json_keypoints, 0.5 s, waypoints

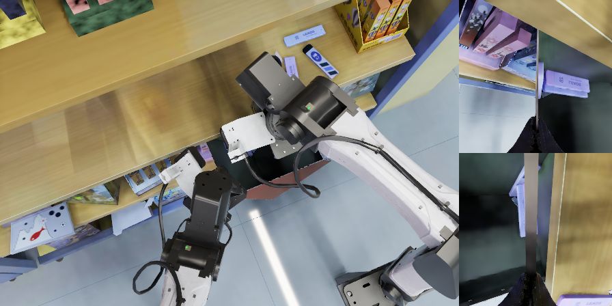R 343 -104 626, 26 2 -97, 97 1 26, 5. L 317 0 545, 59 -42 -69, 12 -80 59, 2. Camera 130 65 1470, 23 -9 -97, -38 -92 0
{"right": {"points": [312.5, -106.2, 742.3, 331.3, -104.1, 623.1, 355.2, -103.8, 629.4]}, "left": {"points": [245.5, 51.0, 627.7, 317.9, -8.3, 551.7, 315.2, 9.0, 538.7]}}

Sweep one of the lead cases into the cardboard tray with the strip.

{"right": {"points": [316.6, -179.5, 758.8, 376.7, -179.8, 654.5, 393.1, -179.6, 665.8]}, "left": {"points": [245.4, 51.2, 627.4, 317.9, -7.7, 551.4, 315.5, 8.2, 539.4]}}
